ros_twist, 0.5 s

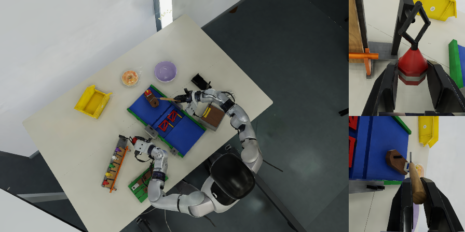R 445 -90 145, 59 68 -45, 45 18 87, 12. L 419 197 73, 87 33 -36, 42 -88 22, 30. Camera 117 177 1215, 24 -18 -95, -61 -79 0

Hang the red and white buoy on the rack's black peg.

right_twist: {linear: {x: -0.006, y: 0.003, z: -0.047}, angular: {x: 0.00, y: 0.00, z: 0.00}}
right_gripper: {position: 0.000}
left_twist: {linear: {x: 0.031, y: 0.023, z: -0.011}, angular: {x: 0.04, y: -0.01, z: -0.03}}
left_gripper: {position: 0.019}
